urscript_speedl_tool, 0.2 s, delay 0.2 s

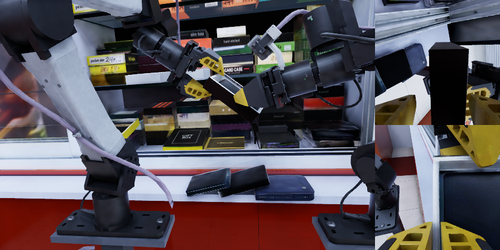R 100 64 519, -88 26 40, 41 -5 91, 6. L 53 36 586, 80 59 -10, 55 -79 -28, 47. Camera 257, -2 21 98, 100 8 0

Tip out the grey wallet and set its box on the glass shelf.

speedl(in_tool([-0.010, -0.004, 0.001, 0.00, -0.03, 0.02]), a=5) # right
rq_move(246) # right
speedl(in_tool([-0.001, 0.004, -0.001, 0.00, -0.01, 0.01]), a=5) # left
rq_move(186) # left
